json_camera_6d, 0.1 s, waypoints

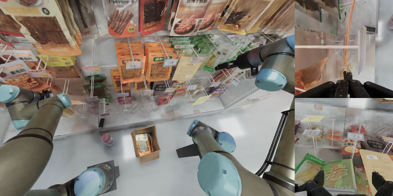R 430 -175 674, -21 -1 98, -96 20 -20, 87. L -627 25 781, -15 14 98, 13 98 -13, 1. Camera 1314, 9 -49 -87
{"right": {"position": [0.430, -0.175, 0.674], "rotation": [0.199, 0.979, 0.048, -0.958, 0.205, -0.201], "gripper": 0.087}, "left": {"position": [-0.627, 0.025, 0.781], "rotation": [0.980, -0.110, 0.168, 0.132, 0.983, -0.125], "gripper": 0.001}}

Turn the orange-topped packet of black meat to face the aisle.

{"right": {"position": [0.430, -0.175, 0.674], "rotation": [0.199, 0.979, 0.048, -0.958, 0.205, -0.201], "gripper": 0.087}, "left": {"position": [-0.625, 0.031, 0.776], "rotation": [0.980, -0.110, 0.169, 0.129, 0.986, -0.106], "gripper": 0.000}}
